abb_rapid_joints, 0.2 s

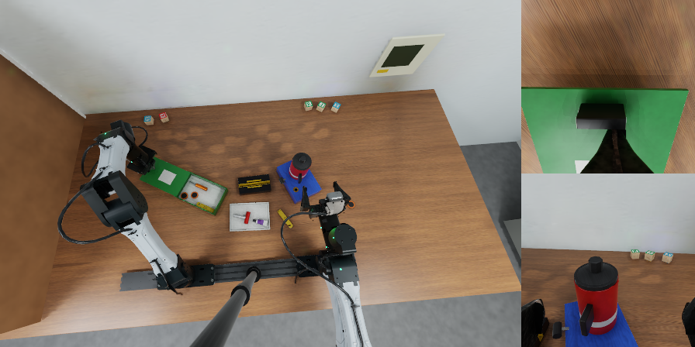R joints 2 1 2 -4 -2 1, 243 -232 206, 100 7 -7, 7 -100 -2, 104. L joints 20 132 109 -65 0 -42, 426 401 54, 1 0 -100, 88 -47 1, 0. Camera 55 -27 896, 34 -2 -94, -8 -100 -1
T_ROB_R: MoveAbsJ [1.9,1.5,2.1,-4.4,-2.4,0.9], vmax, fine, tool0;
T_ROB_R: g_MoveTo 104.0;
T_ROB_L: MoveAbsJ [19.8,132.4,109.2,-65.1,0.5,-41.6], vmax, fine, tool0;
T_ROB_L: g_MoveTo 0.0;

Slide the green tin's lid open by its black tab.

T_ROB_L: MoveAbsJ [20.7,133.0,109.7,-65.8,0.3,-40.3], vmax, fine, tool0;
